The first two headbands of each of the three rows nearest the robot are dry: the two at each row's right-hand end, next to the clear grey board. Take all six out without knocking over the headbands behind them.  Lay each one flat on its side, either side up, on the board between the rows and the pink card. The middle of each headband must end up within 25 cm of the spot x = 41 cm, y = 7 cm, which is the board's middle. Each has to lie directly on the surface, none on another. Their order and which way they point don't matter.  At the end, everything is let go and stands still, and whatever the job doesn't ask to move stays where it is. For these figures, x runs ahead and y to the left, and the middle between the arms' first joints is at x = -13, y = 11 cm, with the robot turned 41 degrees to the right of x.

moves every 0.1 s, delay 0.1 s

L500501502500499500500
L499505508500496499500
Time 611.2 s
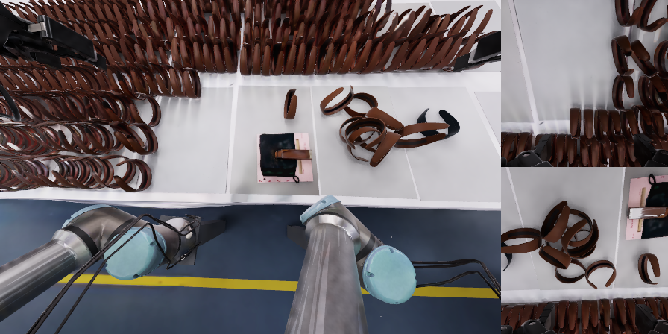C572 R601556310504588547400501507087 L417559322500589545400499502087

L498511517501491499500
L496519528501485498500
L494528539502478497500
L491536548503472496500
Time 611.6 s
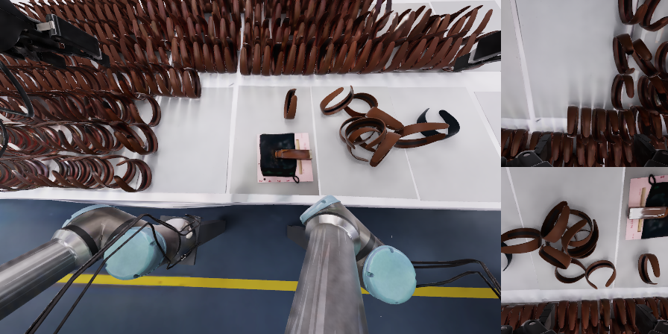C572 R601556310504588547400501507087 L417561325498589546400499496087

L488545555505467496500
L485552559506462495500
L482559561508459494500
L479565561510456493500
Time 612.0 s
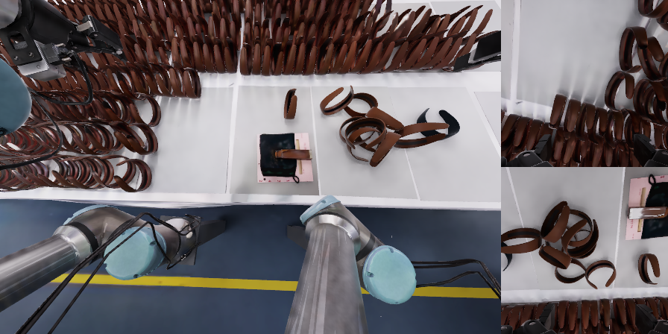C572 R601556310504588547400501507087 L414571338489588547404503471087

L476570559511454493500
L473573554513453493500
L471575548515453493500
L469575542517454493500
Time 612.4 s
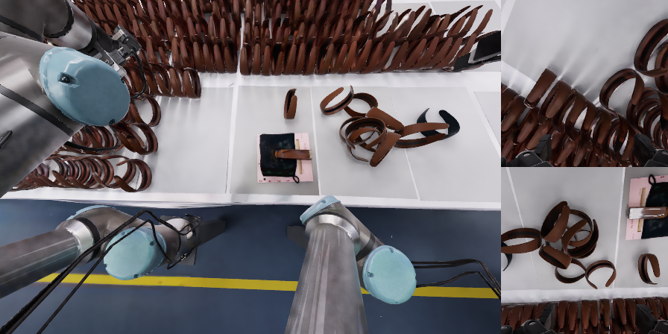C572 R601556310504588547400501507087 L409587352476585548422512438087

L468573534518455493500
L467570527518457493500
L468565520518460493500
L469559514518464494500
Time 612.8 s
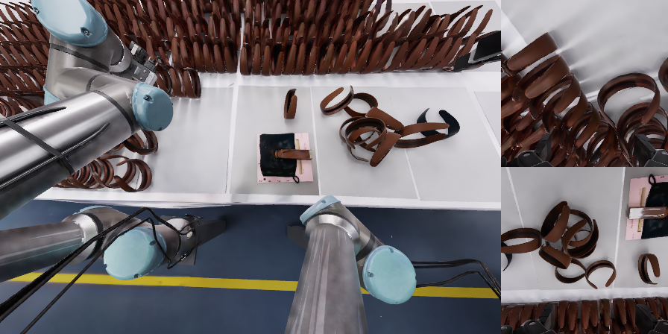C572 R601556310504588547400501507087 L402604361462579548451527417087

L471552509517468495500
L475543506515473496500
L479535503513479497500
L485525501509485498500
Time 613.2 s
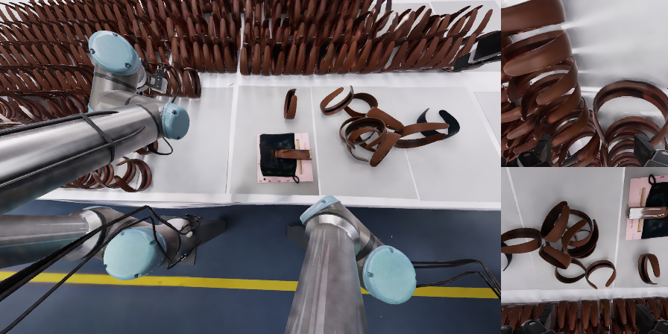C572 R601556310504588547400501507087 L395617364453575547477541412087

L490516500506490498500
L494509500503494499500
L497505500502497499500
L498503500
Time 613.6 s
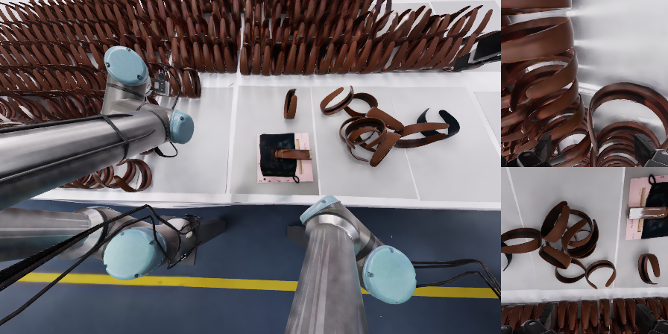C572 R601556310504588547400501507087 L392622364449573546486546412087

L499502500
hold
hold
hold
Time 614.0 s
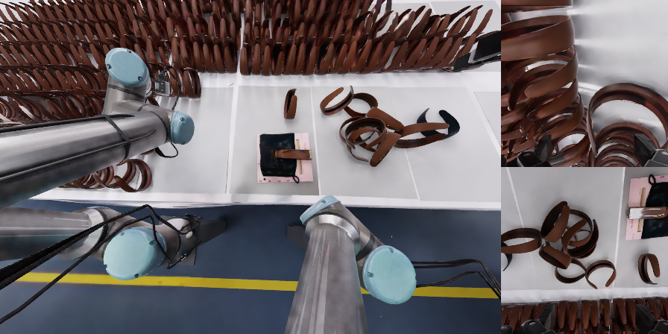C572 R601556310504588547400501507087 L392622364449572546487547413087

hold
hold
L497503502501500500460
L494507505502500500460
L491511508503500500460
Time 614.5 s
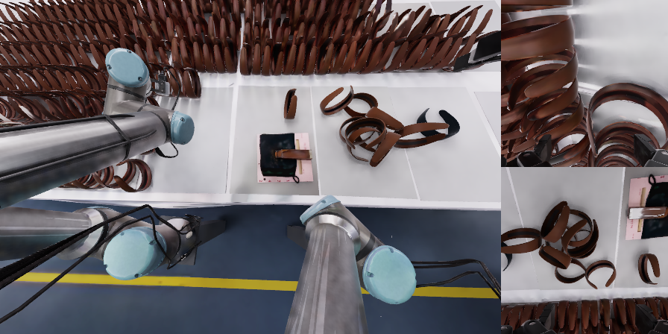C572 R601556310504588547400501507087 L392623364449572547487547413087

L489513510504500500490
L488515511503500500467
L487516511502500500482
L487517512501500500494
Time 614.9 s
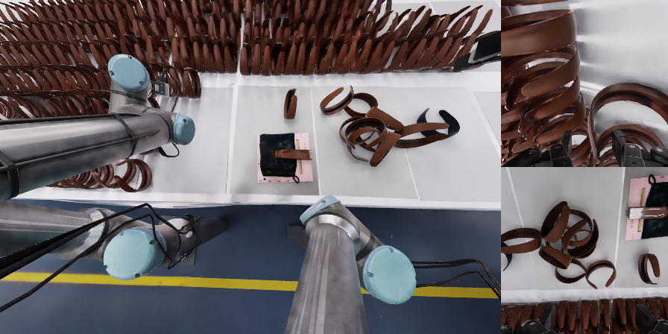C572 R601556310504588547400501507087 L389625367449571548487550414047

L489515511501500500494
L489515512500500500486
L489515512500500500488
L490514511500500500488
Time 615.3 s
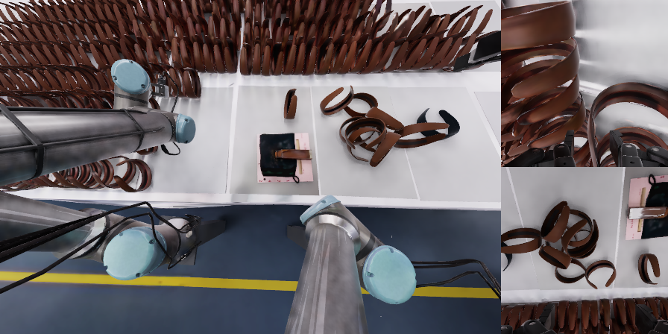C572 R601556310504588547400501507087 L386629369449571549487550414042

L491512510500500500472
L493510508500500500481
L496506506500500499470
L498503504500500499470
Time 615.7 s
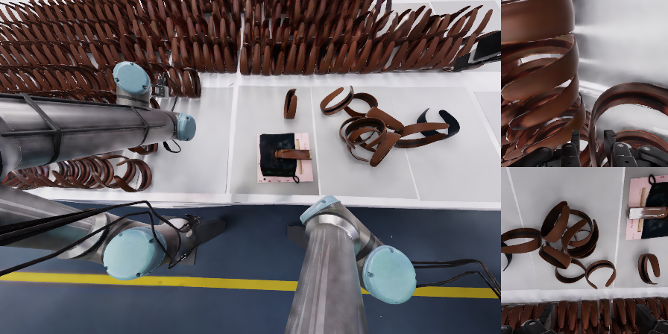C572 R601556310504588547400501507087 L384633371449571549488550414024

L500501503500500500481
L501500502501500500486
L507495503500500500493
L513491503501500500494
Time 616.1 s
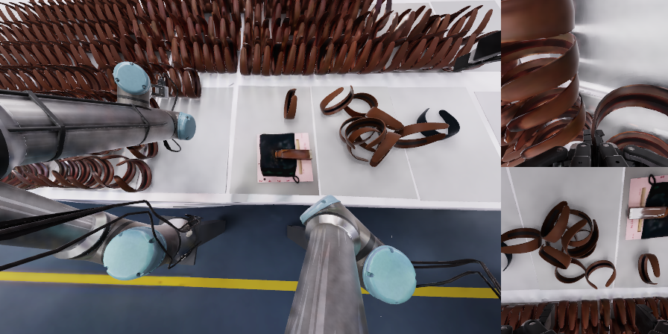C572 R601556310504588547400501507087 L383633372449571549488550414006

L523483505500500500494
L532476506
L533475506
L531476506
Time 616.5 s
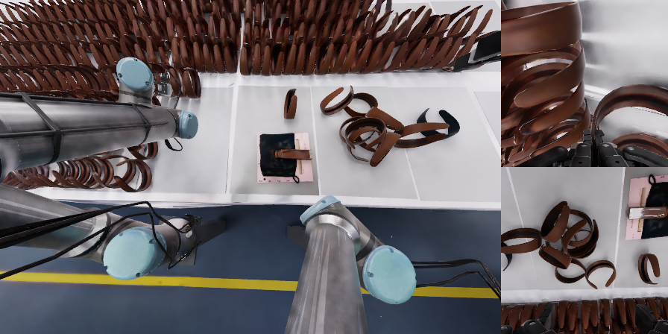C572 R601556310504588547400501507087 L388630373449571549488550414006

L524481505
L517486503
L511491502
L506494501
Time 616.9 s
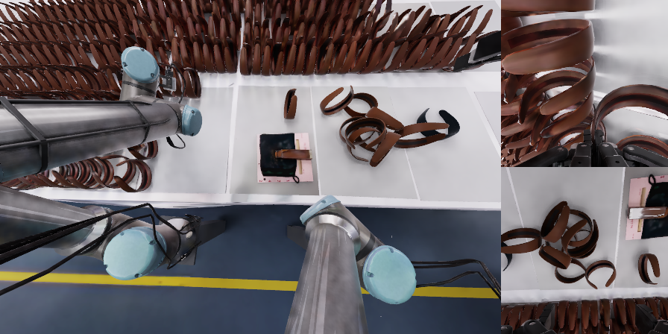C572 R601556310504588547400501507087 L394626374449571548488550414006

L504496501
L502497500
L501498500
hold
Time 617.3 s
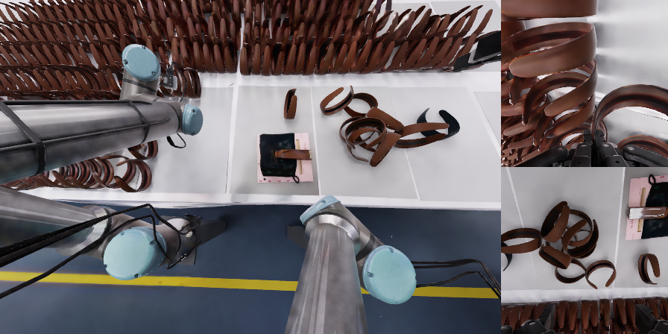C572 R601556310504588547400501507087 L395625374449571548488550414006

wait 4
L505501498
L511501495
L513501494
L516501492
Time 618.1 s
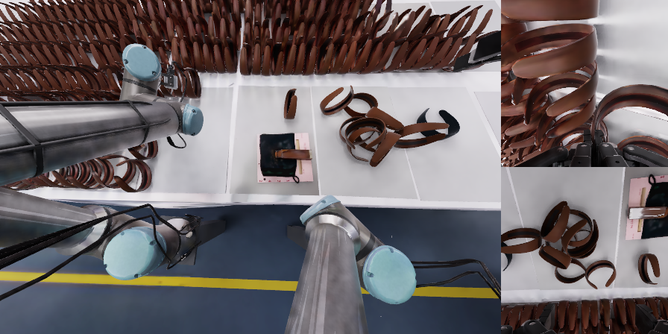C572 R601556310504588547400501507087 L396625374449571549488550414006

L518501491
L520502490
L521502489
L522502489501499498495
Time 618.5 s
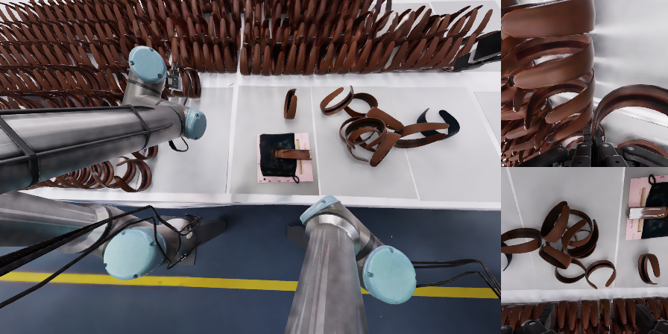C572 R601556310504588547400501507087 L401625372449571549488550414006

L522502489501499496495
L522502489502498494495
L523503489503496488495
L523504490504494483495
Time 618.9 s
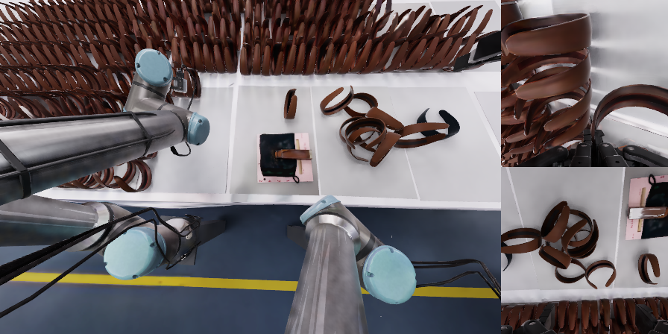C572 R601556310504588547400501507087 L406625370450572549490551415006

L524505491505492479495
L524506492506491476495
L524508494506491474495
L524508495507491474495
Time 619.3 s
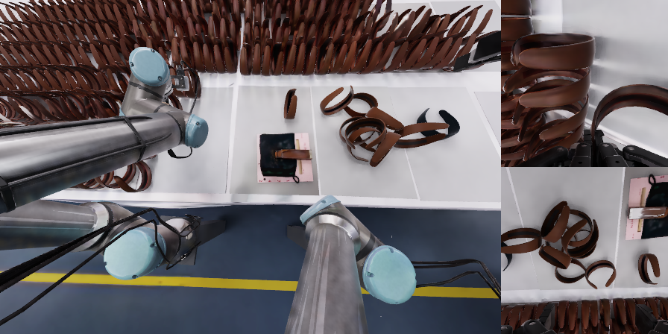C572 R601556310504588547400501507087 L412626368460577550503555417006

L524509496507491473495
L524510497507491473495
L524511499507490473495
L523512500507490473495
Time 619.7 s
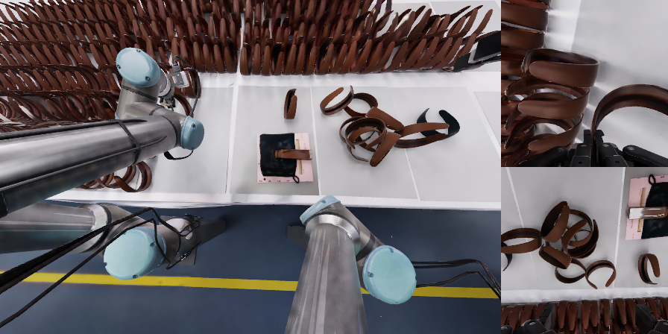C572 R601556310504588547400501507087 L417628367473581552522558421006

L523513501506490473495
L522514501506491473495
L522515502506491473495
L521515503506491473495
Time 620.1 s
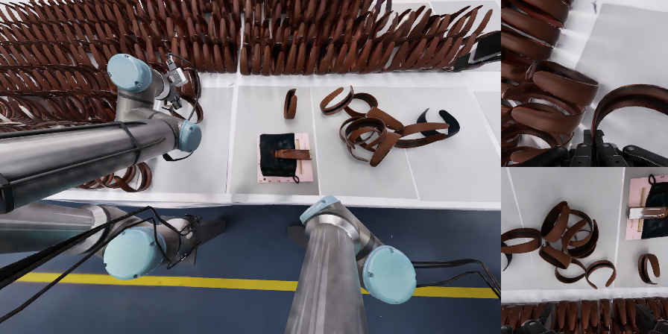C572 R601556310504588547400501507087 L423631367488582555541555427006

L521515504506491474495
L520516505506490474495
L519516505507490474495
L519517505507490473495
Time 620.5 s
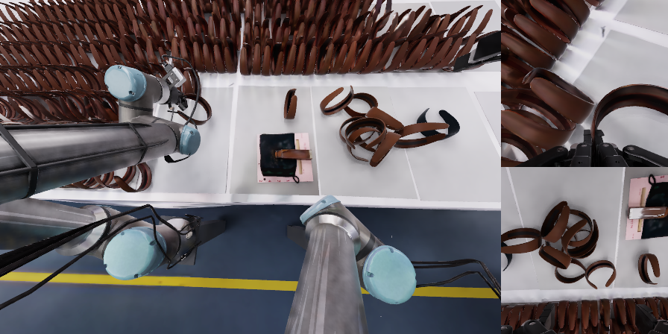C572 R601556310504588547400501507087 L428634368502580560558548434006

L519517505507490473495
L518517505507491473495
L518517505506491473495
L517518505506491473495
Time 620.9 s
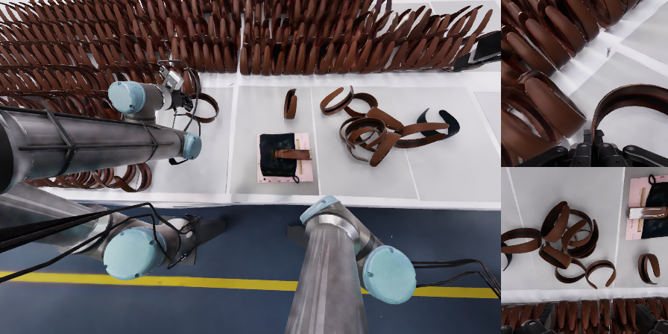C572 R601556310504588547400501507087 L433638370514575565573537442005

L517518504506491473495
L516519504506491473495
L515520504506491473495
L514521504506491473495
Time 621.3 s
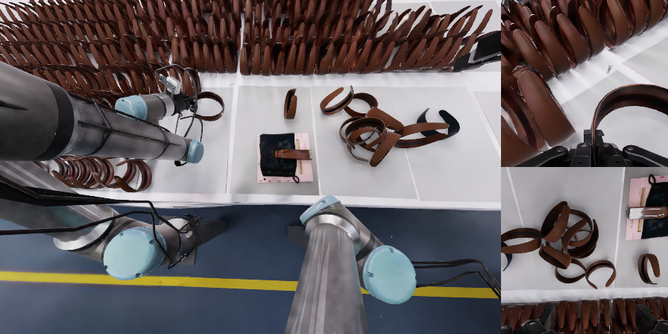C572 R601556310504588547400501507087 L437642371525566571584522450006

L511522503506491476495
L509523502505492478495
L507522502505493481495
L505523501503495487495
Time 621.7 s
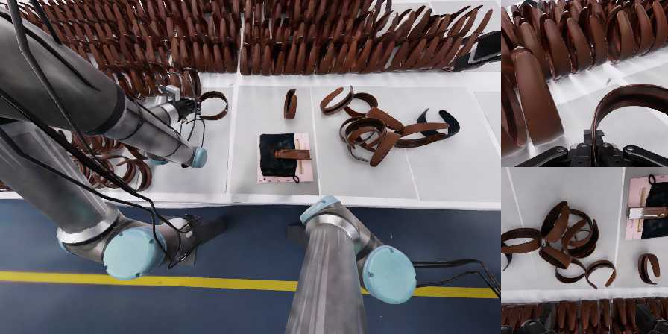C572 R601556310504588547400501507087 L440646372532557576590507457005

L503524500502497492495
L501525500501498496495
L500523499
L500518499
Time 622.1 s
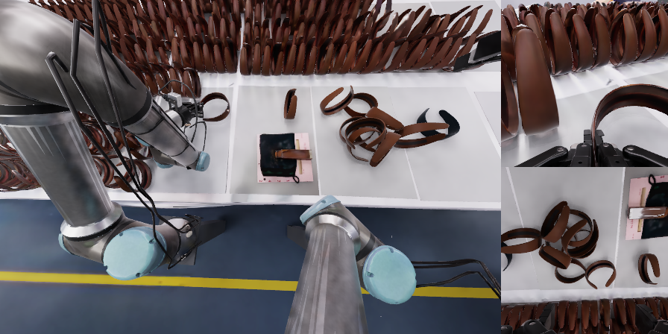C572 R601556310504588547400501507087 L441652373534552578592500460005

L500514499
L500509499500500499529
L500506499500500500529
L497499493500500500529
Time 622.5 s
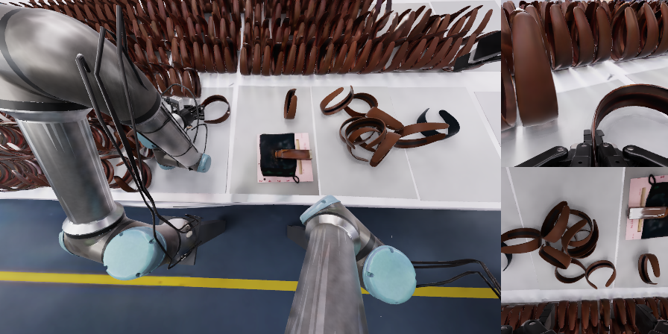C572 R601556310504588547400501507087 L441655373534552579592499461005

L494493486500500500529
L488484473497501504519
L483475463496501507500
L480474463492501514500
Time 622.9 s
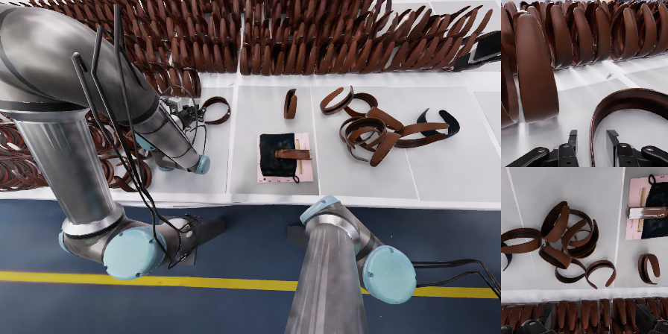C572 R601556310504588547400501507087 L440654370534552578592500460034

L477476467489501519500
L476480472487501524508
L476482476486501526508
L475484478485502528508
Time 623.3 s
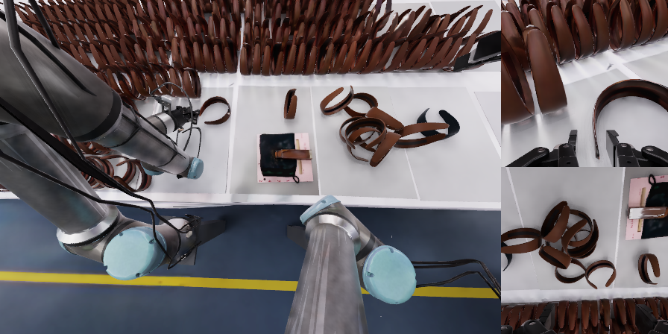C572 R601556310504588547400501507087 L435648362526562574591509459034

L475484479485502529508
L477488481485502529500
L480492483485502529500
L482496485485502529500
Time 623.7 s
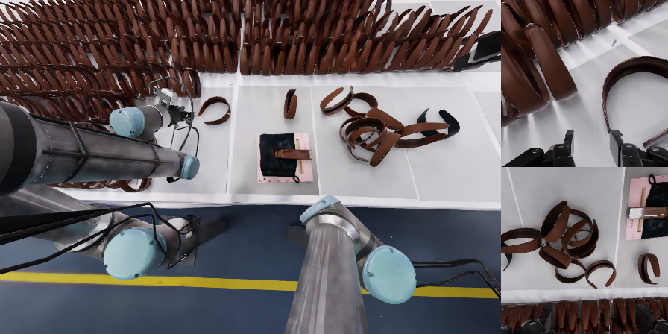C572 R601556310504588547400501507087 L429644357511575565586525456042

L483498487485502529500
L484499488485502529500
L484499488485502529500
L485499489485501529500
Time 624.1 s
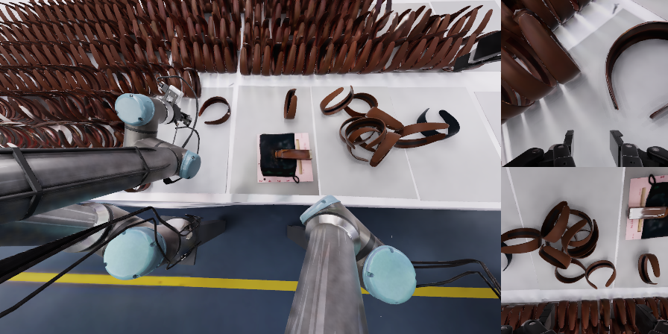C572 R601556310504588547400501507087 L425644354492584554578539451042

L485499489485501529500
L480492486485501529500
L476486482485502529500
L471480479485502528500
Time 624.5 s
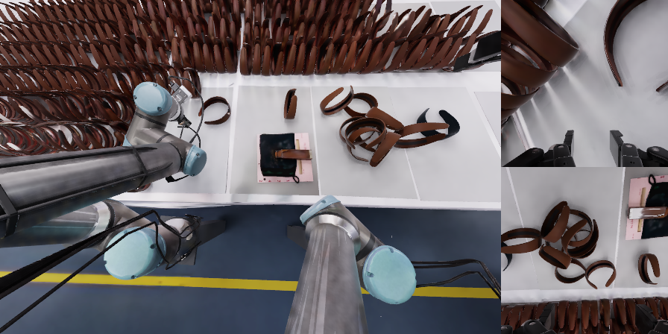C572 R601556310504588547400501507087 L421643351472586544567550445042

L469476477485502528500
L467475476485502528500
L467474476485501529500
L467473476485501529500
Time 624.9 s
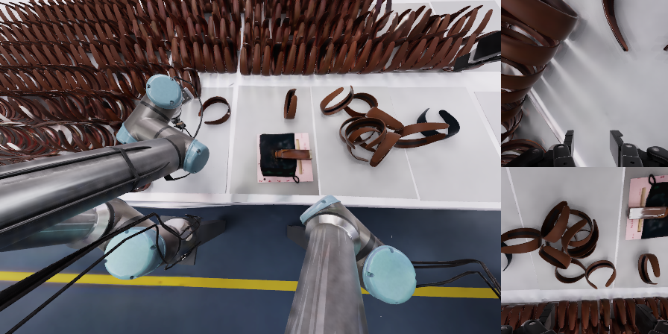C572 R601556310504588547400501507087 L413638346453582533553556437042

L467473476485501529500
L467472476485502529500
L467472476485502529500
L467472476485502529500
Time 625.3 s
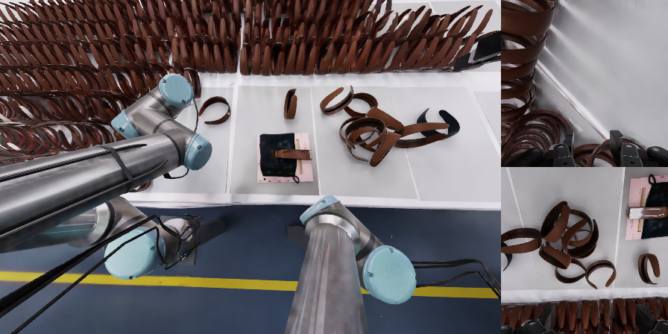C572 R601556310504588547400501507087 L405632340435572524539559429042

L467472476485502529500
L472476480488502524500
L477480484490501519500
L485486489494501512500
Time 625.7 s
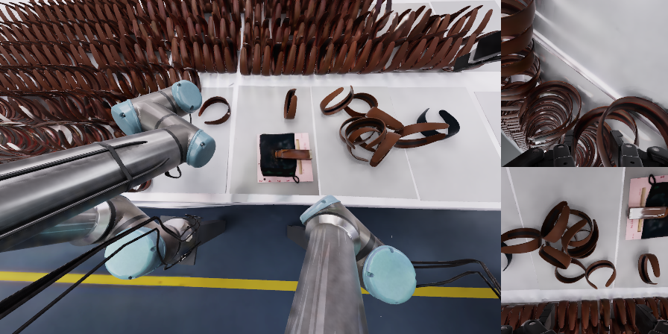C572 R601556310504588547400501507087 L398626334420557517524557422042

L491492494496500507500
L496496497498500504500
L498498498
hold
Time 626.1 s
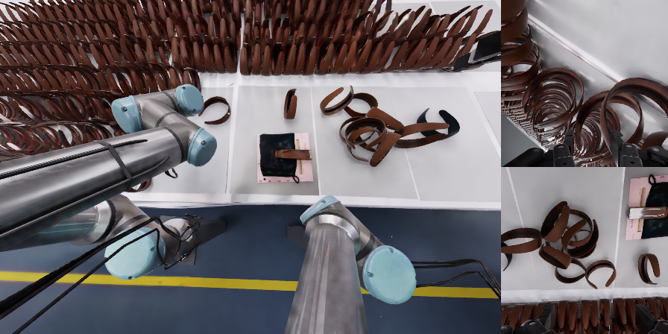C572 R601556310504588547400501507087 L395624332416552515519556419042

hold
hold
hold
hold
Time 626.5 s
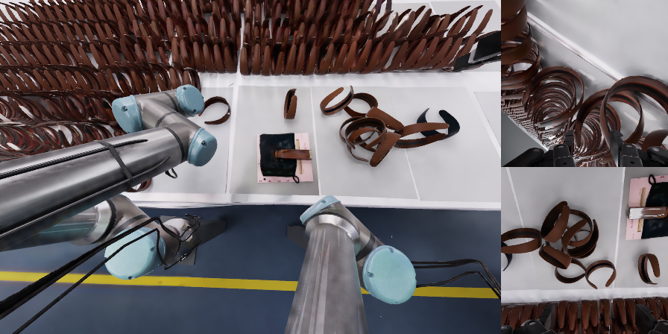C572 R601556310504588547400501507087 L395623332415551515519555419042

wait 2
L502500495504502500500
L504500490507503501500
L505500484511505502500
L504500485510504502500
L504500483511505503500
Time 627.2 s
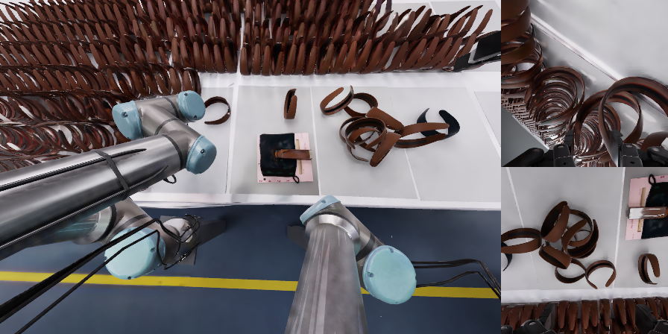C572 R601556310504588547400501507087 L395623330415549519517559421042

L505500482512505503500
L505500480513506503500
L506500479514506503500
L500503486511505502500
